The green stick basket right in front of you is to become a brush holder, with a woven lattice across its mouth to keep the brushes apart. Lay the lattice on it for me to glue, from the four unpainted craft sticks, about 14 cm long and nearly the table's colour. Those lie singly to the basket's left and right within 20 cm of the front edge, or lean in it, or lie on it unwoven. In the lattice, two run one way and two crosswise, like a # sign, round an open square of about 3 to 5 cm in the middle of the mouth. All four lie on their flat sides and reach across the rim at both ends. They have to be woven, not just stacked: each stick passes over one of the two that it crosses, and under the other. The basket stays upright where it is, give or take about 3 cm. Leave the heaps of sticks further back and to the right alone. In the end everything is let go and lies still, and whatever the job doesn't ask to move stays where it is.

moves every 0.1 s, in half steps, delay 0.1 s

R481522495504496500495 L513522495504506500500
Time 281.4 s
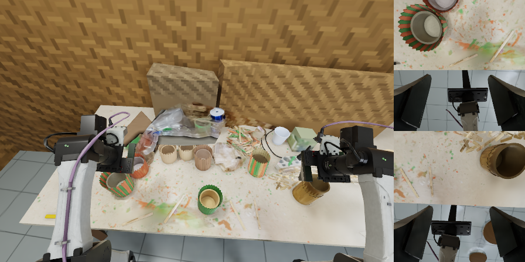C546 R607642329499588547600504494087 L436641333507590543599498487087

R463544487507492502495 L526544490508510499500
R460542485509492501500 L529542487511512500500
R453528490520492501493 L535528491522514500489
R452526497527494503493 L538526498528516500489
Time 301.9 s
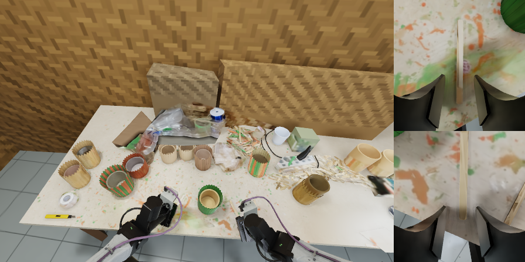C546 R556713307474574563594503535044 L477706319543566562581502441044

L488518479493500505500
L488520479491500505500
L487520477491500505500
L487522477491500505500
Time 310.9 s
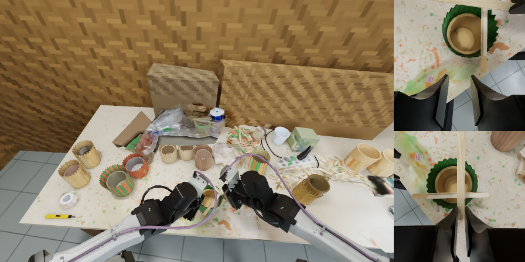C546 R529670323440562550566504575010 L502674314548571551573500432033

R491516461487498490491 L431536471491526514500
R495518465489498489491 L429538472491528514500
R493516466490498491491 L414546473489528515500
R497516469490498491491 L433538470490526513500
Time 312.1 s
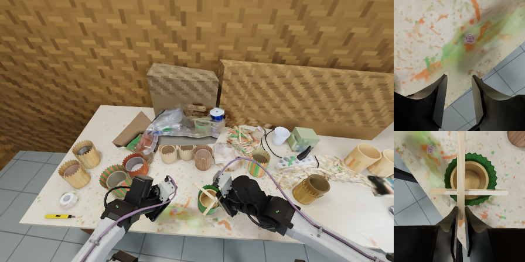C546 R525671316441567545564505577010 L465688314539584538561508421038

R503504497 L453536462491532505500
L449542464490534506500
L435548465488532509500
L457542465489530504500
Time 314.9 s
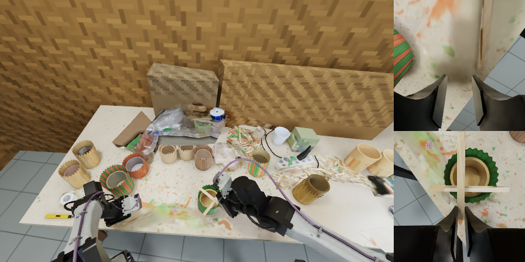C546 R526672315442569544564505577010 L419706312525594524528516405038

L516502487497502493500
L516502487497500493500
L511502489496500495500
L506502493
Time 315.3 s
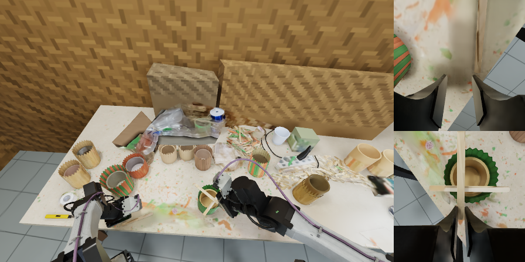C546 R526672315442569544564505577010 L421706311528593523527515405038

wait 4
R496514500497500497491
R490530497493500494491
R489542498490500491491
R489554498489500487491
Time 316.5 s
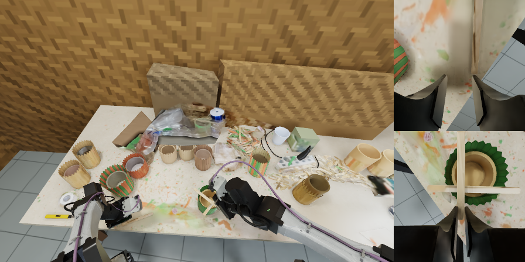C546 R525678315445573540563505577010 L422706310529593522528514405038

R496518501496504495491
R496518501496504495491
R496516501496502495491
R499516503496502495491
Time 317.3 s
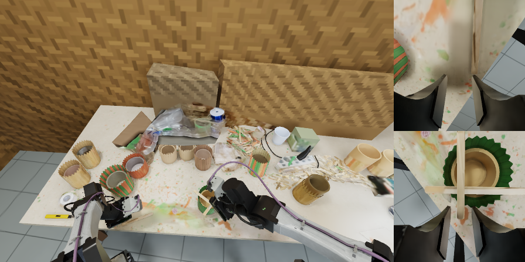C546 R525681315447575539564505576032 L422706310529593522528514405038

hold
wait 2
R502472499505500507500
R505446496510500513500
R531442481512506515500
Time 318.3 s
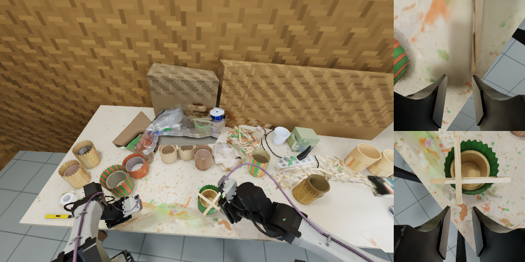C546 R530672312442566548567505574033 L422706310529593522528514405038

R585550480493534498500
R584554491494540500500
R582550502497546503500
R569544507499540503500
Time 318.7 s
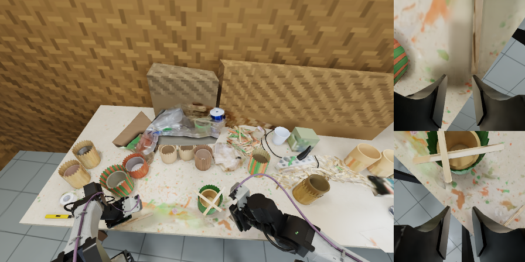C546 R540679308450568554577507563033 L422706310529593522528514405038

R565542513502542506500
R566540520504546509500
R556534517505540509500
R560536517505542509505
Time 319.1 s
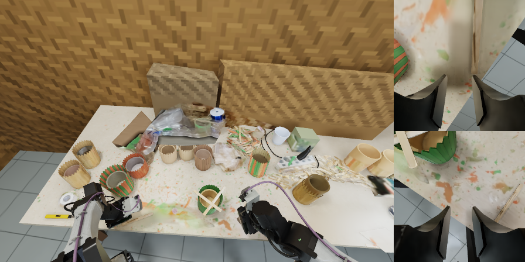C546 R550687308461569561588508547033 L422706310529593522528514405038

R561538519508544510505
R554532518505538509500
R558536516507540508500
R555532520508540510500
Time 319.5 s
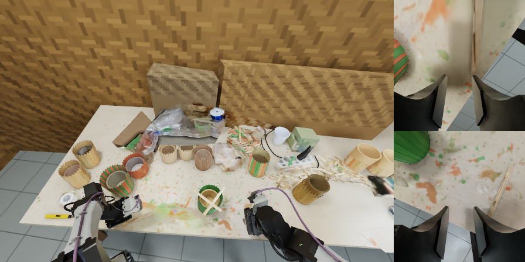C546 R558694309472568568595509530037 L422706310529593522528514405038

R556534517507538508500
R551530515507536508500
R542522514509532507500
R539520513508528505500
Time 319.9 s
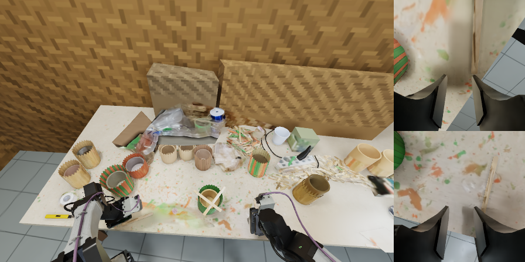C546 R564700311482567572598511514037 L422706310529593522528514405038

R537516512507524506500
R530510510506520504500
R527510509506518504500
R524510506505516502500
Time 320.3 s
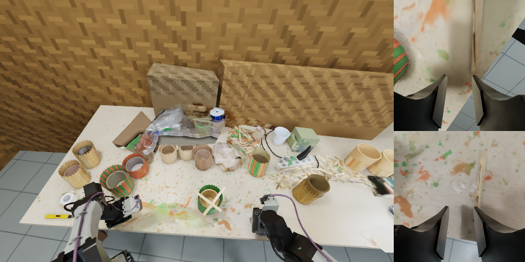C546 R568703312488566575599513505037 L422706310529593522528514405038

R527514504505516502500
R527514504505516502500
R526512505504514500500
R521506505504512500500
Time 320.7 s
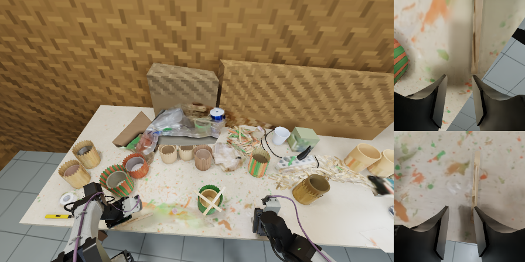C546 R570705312492565576599513500037 L422706310529593522528514405038

R517504504504508500500
R516504502503508501500
R516506502502506499500
R515504501502506499500
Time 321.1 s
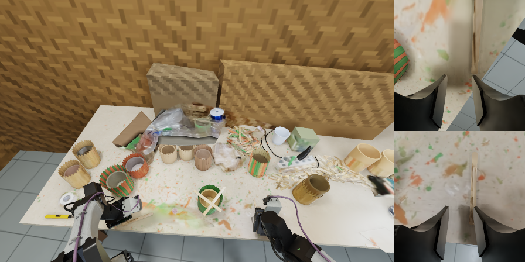C546 R570705313493564576599514498037 L422706310529593522528514405038

R513504501
R511504500
R509502501
R504500500
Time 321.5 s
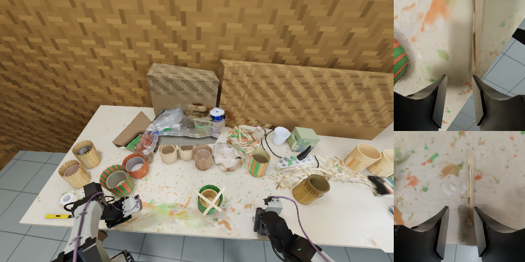C546 R572706313494564577599514496037 L422706310529593522528514405038

hold
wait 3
R501506497 L503504497499500498500
R502510493497500497500 L504508494497500497500
R503512492494500496500 L505512492494498496500
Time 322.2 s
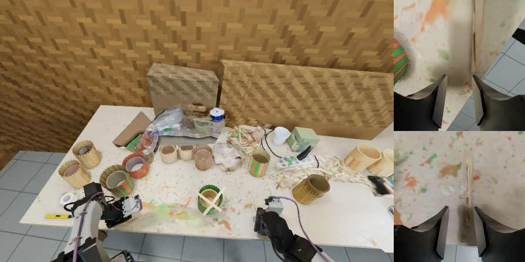C546 R572706313495564577599514495037 L422706310529593522528514405038

R503514492494500496500 L506516489492498495500
R505518490492500495500 L509520486489498494500
R504518488491500493500 L511524483488498492500
R505522485489502494500 L512528480486498491500
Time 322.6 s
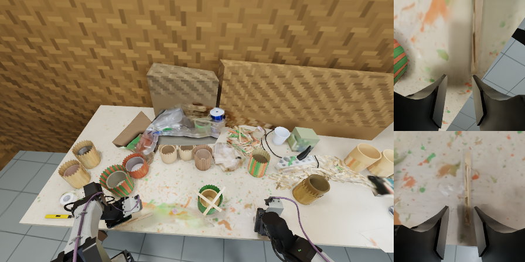C546 R572706313496564577599513495037 L422706310530593521528513405038

R506526483488500492500 L512528480486498491500
R506524483488500492500 L512526482486498491500
R508526482486498491496 L512526480486498491496
R509528479485498489500 L512526480486498491500
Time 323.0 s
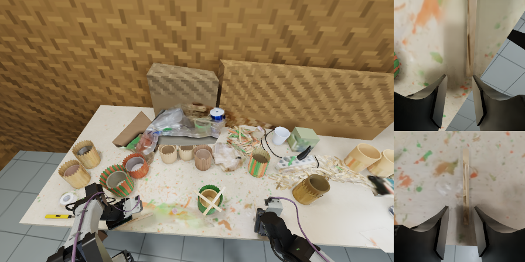C546 R573708312498565576599512493037 L423709309532593518528509404037

R507528480486498491500 L512526480486498491500
R509526479486498491500 L512526480486498491500
R508528477483498489500 L512526480483498489500
R508528477485498489500 L512524482486498491500
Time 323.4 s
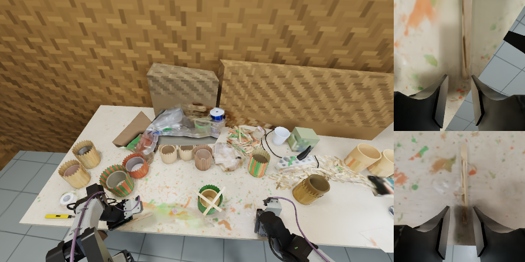C546 R574710312499567574599509493034 L423711307534593514528504404034

R510530477483498489500 L512524480484498491500
R510528477483498489500 L512524480486498491500
R511526479485498489500 L512524480486498491500
R510528477485498489500 L512526480483498489500
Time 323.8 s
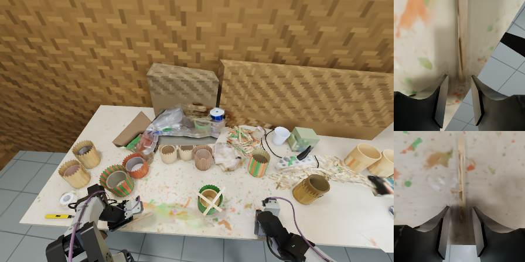C546 R574712311501571571600506492034 L424712306536593510529500404034

R510528477483498489500 L512526480483498489500
R511526479485498489500 L512524480486498491500
R500500500500500500500 L500500500500500500500
R500500500
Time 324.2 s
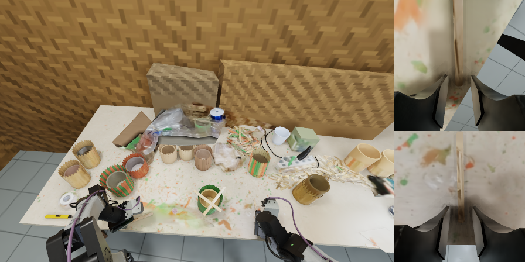C546 R575713310503572570600504492034 L425714305538592507529496404034

L500498500
R500504496
R500504496
R500504496
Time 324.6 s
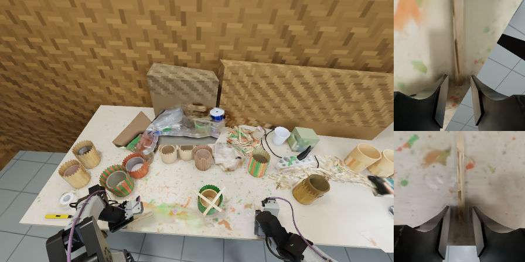C546 R575713310502571570600505492034 L425714305538592507529496404034

R503510492494500496500
R506514489492498495500
R506514489492500495500
R508518486488498492500
R508522482486498491500
R500500500500500500500
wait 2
R501504497
R502508495497500497467 L501502497497500499467
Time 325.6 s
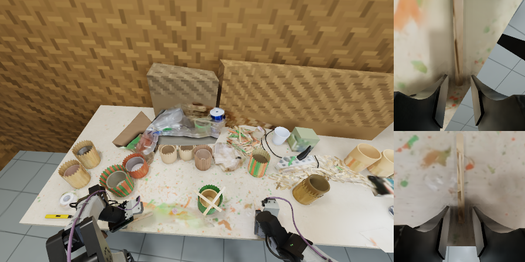C546 R575713311503571570600504492034 L425714305538592507529496404034

R502512495494500496467 L502506495495500498467
R496494501501500504483 L497490503505500502483
R491472510511500511493 L492472512514500509491
R475454523514490514493 L505446519520496512491
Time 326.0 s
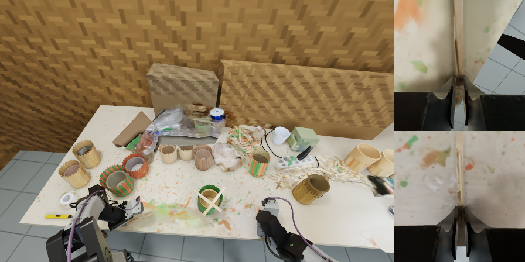C546 R575713311503571571600505492008 L424713306537592508529497404010

R459440533516480513493 L522428524522494513491
R451446538507470508493 L549430515510490505491
R441442547506464504493 L565436507499486496491
R435438553506460504493 L570444499490480491491
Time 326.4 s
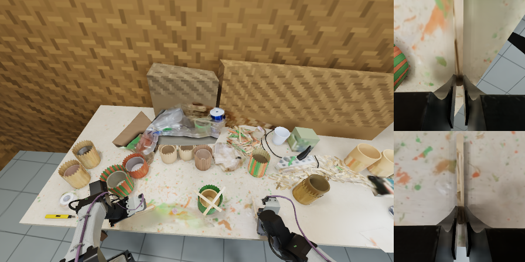C546 R572708314495567574600510498008 L428703311530593522528513405010

R432444550503456501493 L571446496487476490491
R433446549503456501493 L571444496488474492491
R433442549505456502493 L568444497489474494491
R433440549505456502493 L566444498489472494491
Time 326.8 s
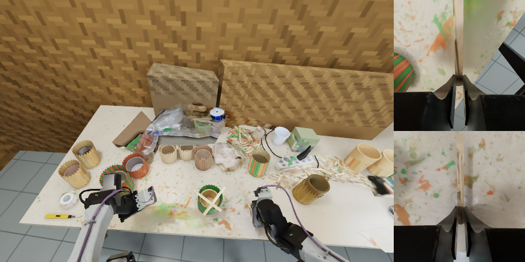C546 R565704319485569571599509513008 L440694312532592522533511406010

R433442548505454502493 L564444499491472493491
R435444547505454502493 L563444501491472493491
R436446544504454500493 L565444503493472494491
R436448544504454500493 L567444506493472494491
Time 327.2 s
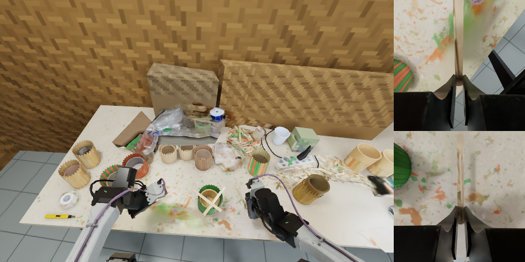C546 R558698325473569567595508530008 L452684312533592522540508409010

R437448542504456499493 L568448508493472494491
R445454534502458499493 L569458512492470495491
R450460530501460497493 L574470514490470497491
R454466526499462498493 L579478515492470497491
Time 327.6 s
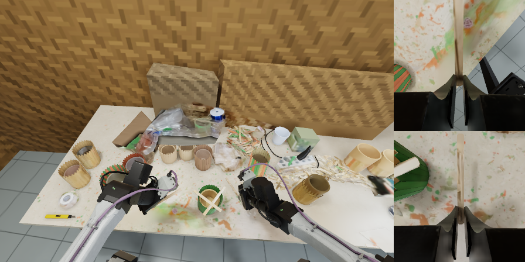C546 R551692332462568563589507545008 L464675313534591524547505412010

R459472520499466498493 L580484518494468496491
R463474516499470498493 L584490523498468494491
R469476514499472498493 L587492531500468494491
R476478511500478500493 L594492539503468492491
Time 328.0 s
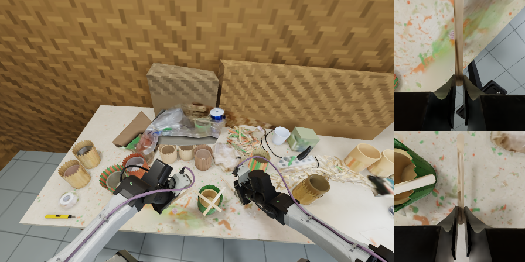C546 R547689335456569558583506556008 L477673311532592520555500416010

R481482507498484501493 L600490543507468491491
R486486503498488501493 L599490545508470488491
R486486503499490503493 L573492540509476490491
R487488505501490502493 L565492539509478490491
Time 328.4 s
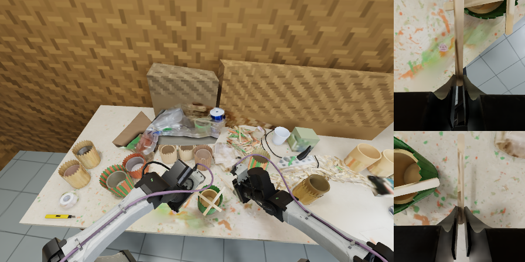C546 R546688335454569556581505559008 L490673313531593522563498422010

R487486505501490502493 L563492536509480490491
R490488506501492502493 L568492536509484490491
R493492505 L563494536510486492491
L554496533510488492491
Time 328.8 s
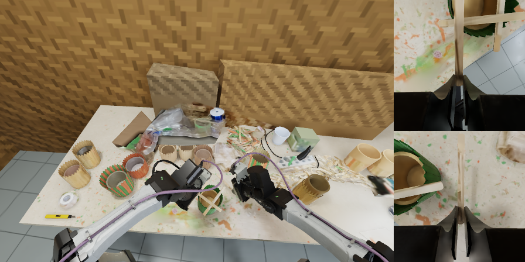C546 R544687336452568555578506562008 L497672314530592524568497427010

L548496531510490492491
L544496530510490492491
L544496530508492493491
L544496530509492495491
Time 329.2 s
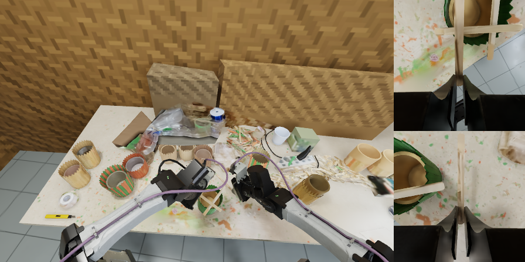C546 R544687336451569554578506563008 L501672315530592526571496430010

L546498529509494495491
L541498527509494495491
L534500526509494495491
L529498525509496495491
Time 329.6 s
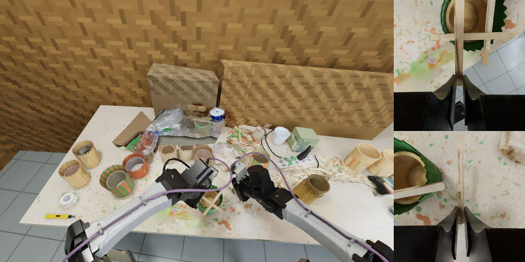C546 R544687336451569554578506563008 L504671315530592526572496431010

L527498526509496495491
L526498524509498495491
L526500524509498495491
L523500521507498495491
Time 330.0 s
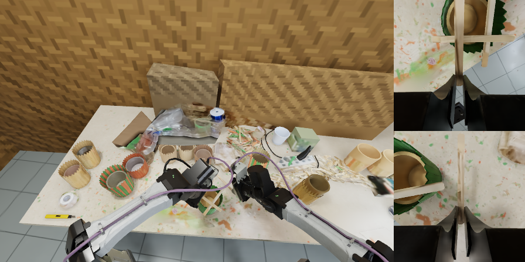C546 R544687336451569554578506563008 L505671316530591528573497432010

L517498515505498496491
L510496509
L504498505
hold
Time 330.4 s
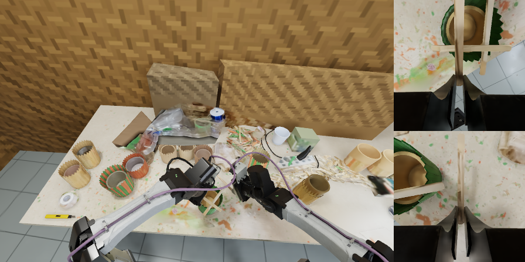C546 R544687336451569554578506563008 L507671319532590530574497432010

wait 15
L500518500497502503491
L500534500493502509491
L503546501492502512491
L503552501490502513491
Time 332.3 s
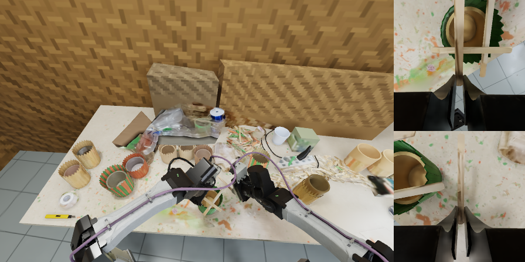C546 R544687336451569554578506563008 L508673319530591529574497432010

L500544500492502512491
L500538500493502509491
L499526498496502506491
L497516499
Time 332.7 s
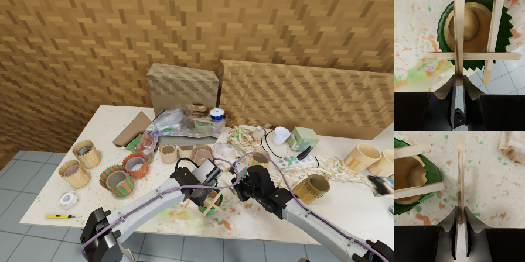C546 R544687336451569554578506563008 L508679319525594525574498432010

L497510497
L497510497
L497510497
L497510497
L497508497499502503524
L497506499499502503524
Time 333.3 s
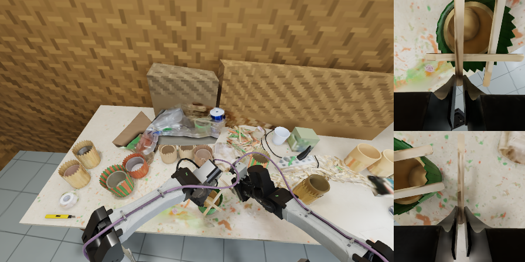C546 R544687336451569554578506563008 L508680319524594524574498432011

L499502498500502500520
hold
hold
hold
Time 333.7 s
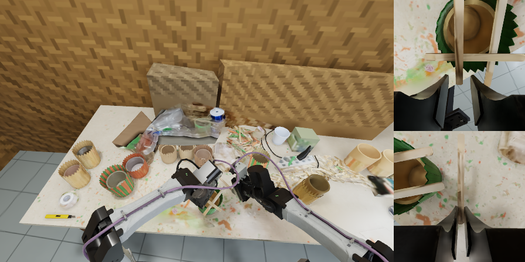C546 R544687336451569554578506563008 L508681319524594524573499432033

hold
L499474498506500493500
L497450497510500487500
L500444489519500478500
L506438483529500469500
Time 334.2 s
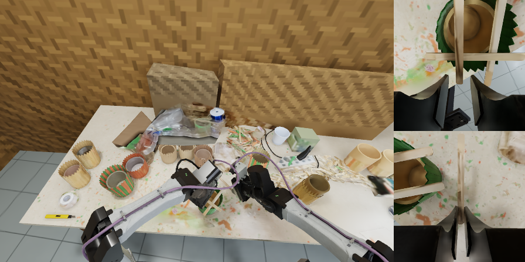C546 R544687336451569554578506563008 L508680319525593525573498432033

L515456477536498465500
L528470483541496461500
L535482491540492459500
L536478499538490460500
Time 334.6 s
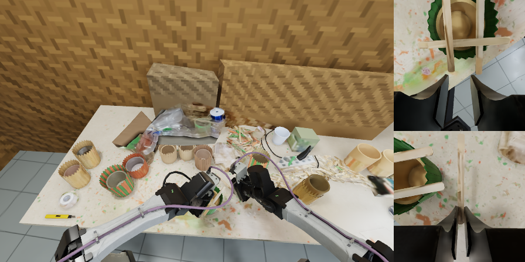C546 R544687336451569554578506563008 L508678313538585536570499428033

L538468509536490460500
L535460512532488462500
L530460512529488465500
L529462508527490466500
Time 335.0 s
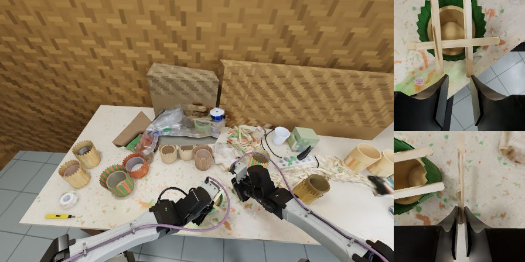C546 R544687336451569554578506563008 L511680311548575547570501428033

L523464510523490472500
L521464509521490472500
L521462509521490472500
L516464509516490475500
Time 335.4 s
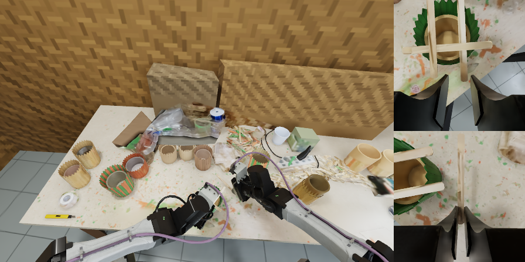C546 R544687336451569554578506563008 L513681310552567553570502428033

L513462510513490478500
L511460513509490479500
L508464510506492483500
L507468508505492485500
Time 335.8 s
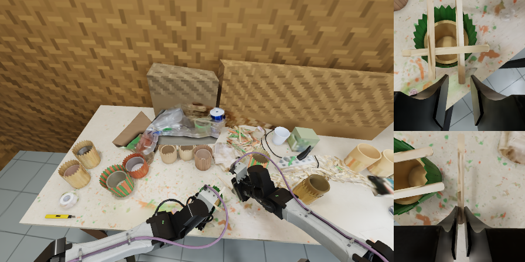C546 R544687336451569554578506563008 L515680310554562556570503429033

L507470506505494485500
L507474506504494488500
L504482505503496490500
L503492501
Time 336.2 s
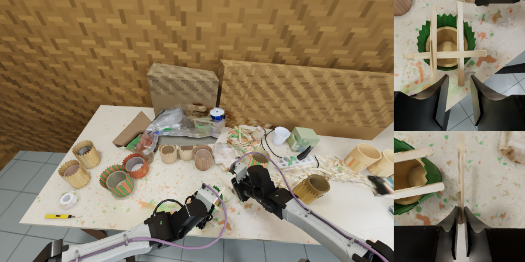C546 R544687336451569554578506563008 L515677311556558559572500431033

hold
hold
hold
hold
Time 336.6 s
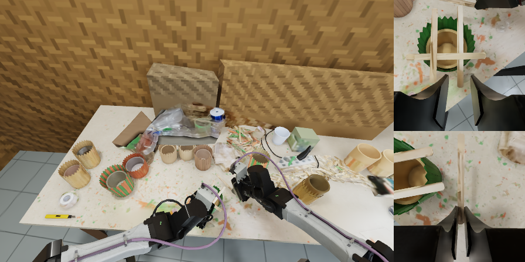C546 R544687336451569554578506563008 L516676311556557559573499432033

L500514500498500505500
L502524499497500508500
L502532499495500510500
L502538499494500513500
L503536501494500513500
L502536499494500513500
L502534499494500511500
